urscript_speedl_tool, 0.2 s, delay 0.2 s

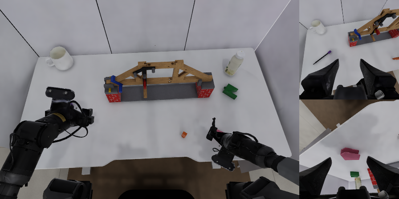R 291 772 195, 17 94 31, -88 0 47, 99. L -241 585 249, 11 79 60, 99 -1 -17, 59. Camera 834, -2 90 44, 100 2 0

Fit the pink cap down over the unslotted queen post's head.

speedl(in_tool([0.002, 0.010, 0.035, -0.04, 0.01, 0.01]), a=5) # right
rq_move(35) # right
speedl(in_tool([0.000, 0.000, 0.000, 0.00, 0.00, 0.00]), a=5) # left
rq_move(101) # left
